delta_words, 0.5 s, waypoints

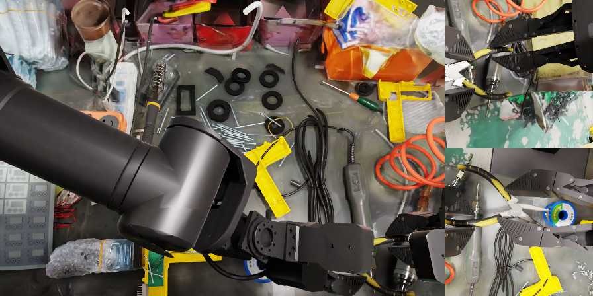R 267 577 67, -20 98 8, -11 -10 99, 16. L 201 587 38, 72 69 -1, -12 11 -99, 39. Camera 749, 0 94 35, 100 0 0

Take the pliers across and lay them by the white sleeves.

R right 0 tipaway 0 open 28 L away 1 tipaway 0 close 39
